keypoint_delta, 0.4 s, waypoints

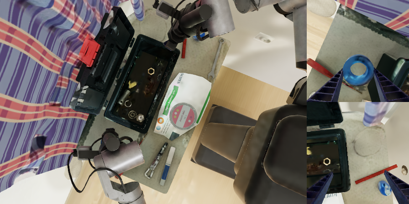R 62 791 319, -39 90 20, 45 0 89, 102. L -174 848 -98, -33 94 6, -5 -8 100, 60. Camera 984, 0 100 7, 100 0 0

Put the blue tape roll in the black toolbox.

R500500500498500496502500504 L533465534507496487489494570
